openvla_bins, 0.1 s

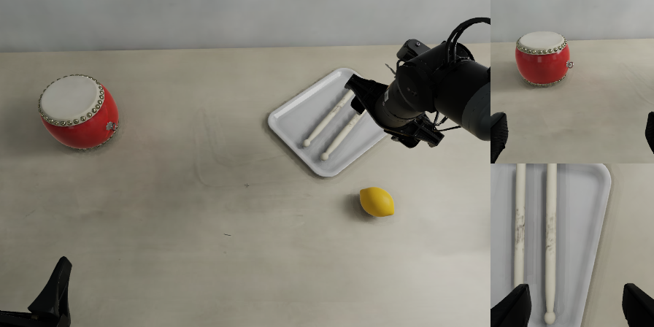R 237 -76 598, 11 10 99, 77 62 -15, 69. L -281 129 434, 8 -71 70, 100 5 -6, 100. Camera 620, 0 -47 -88

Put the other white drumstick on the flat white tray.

done
